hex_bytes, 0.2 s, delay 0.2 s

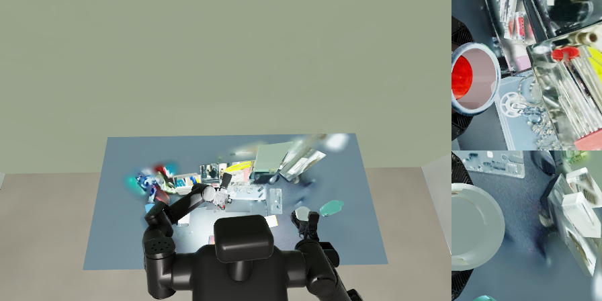R 437 1444 226, 10 73 68, 99 0 -14, 85. L -17 1453 310, 4 99 15, 95 1 -31, 63. Camera 1516, 0 92 39, 100 0 0

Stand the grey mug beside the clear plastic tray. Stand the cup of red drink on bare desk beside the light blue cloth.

6C97736F385E7F67909398587C074B8179CF7E5C95
